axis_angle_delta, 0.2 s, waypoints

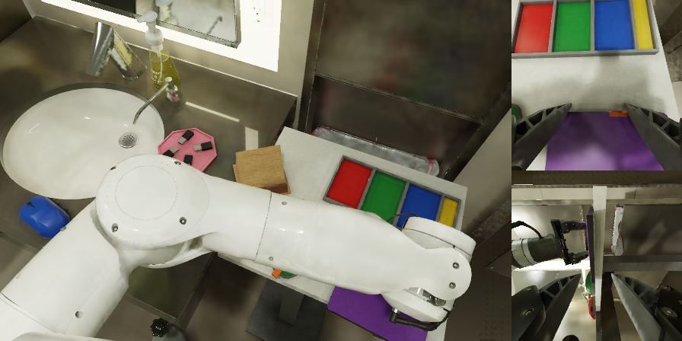R 187 -236 -3, 99 11 0, 0 0 -100, 42. L 366 -262 15, 36 -13 -92, -33 -94 0, 86. Camera 85 -56 705, 56 8 -83, 15 -99 0

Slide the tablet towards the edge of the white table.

right position: 0.0 0.0 0.1; gripper: 4.1
left position: -1.3 0.4 0.0; rotation: 0.42 0.65 -0.64 0.4
